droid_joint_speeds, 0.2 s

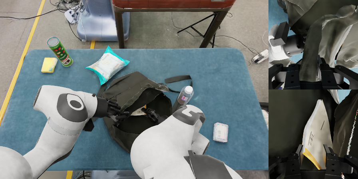R joints 72 34 -52 -157 148 107 70, 431 -69 46, 60 64 -48, 32 36 88, 33. L joints -12 -10 -2 -153 -69 131 -133, 390 31 207, 3 -72 -69, 79 44 -42, 12. Camera 207 -12 867, 40 0 -92, -3 -100 -1

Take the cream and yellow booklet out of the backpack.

[0.00, 0.00, 0.00, 0.00, 0.00, 0.00, 0.00, 1.00, 0.00, 0.00, 0.00, 0.00, 0.00, 0.00, 0.01, 1.00]
